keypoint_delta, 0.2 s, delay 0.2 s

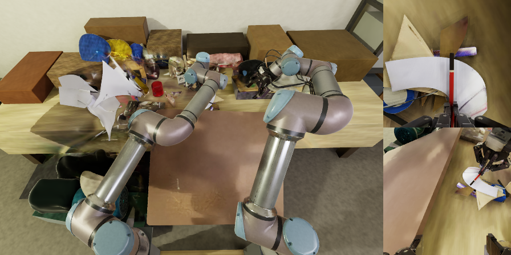R 334 761 875, -55 84 -1, -23 -14 96, 88. L 46 876 951, -2 100 1, -43 0 -90, 5. Camera 922, -2 78 63, 100 2 0

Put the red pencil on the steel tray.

R500500500501501496499500504 L498467496502500505498500496
